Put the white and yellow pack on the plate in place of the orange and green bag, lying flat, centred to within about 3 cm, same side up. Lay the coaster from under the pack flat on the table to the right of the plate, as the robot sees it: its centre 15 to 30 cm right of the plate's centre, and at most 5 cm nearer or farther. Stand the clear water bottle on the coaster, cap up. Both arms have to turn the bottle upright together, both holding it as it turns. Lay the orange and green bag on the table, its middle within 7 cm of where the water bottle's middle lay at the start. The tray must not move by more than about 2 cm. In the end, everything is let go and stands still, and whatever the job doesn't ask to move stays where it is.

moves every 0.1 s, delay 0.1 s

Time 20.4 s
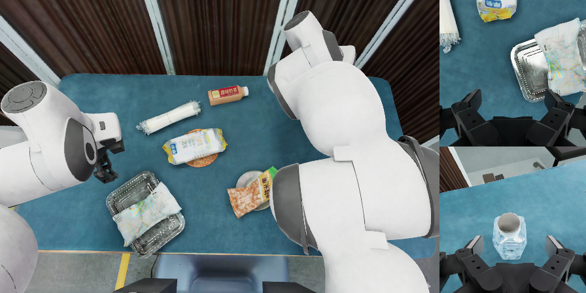C568 R599675360563574476466499406085e544583265 L424667305500600500532500405085e452545206

R491487509
R499497506
R503502504
R503502505
R503502505
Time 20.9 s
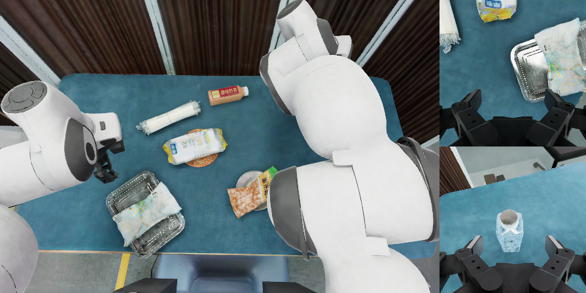C568 R595669362563574477466500406085e543581264 L424667305500600500532500405085e452545206

R503502505
R502502505
R501502505
R500502504
R499502503
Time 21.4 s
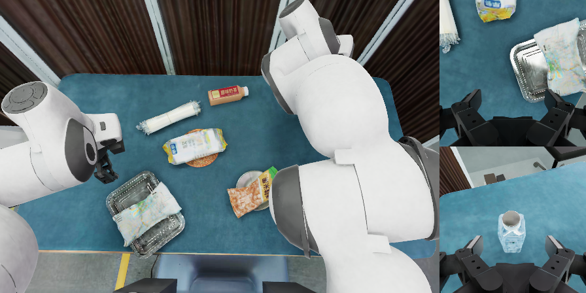C568 R596670362563574477466500406085e544582265 L424667305500600500532500405085e452545206

hold
hold
hold
hold
hold
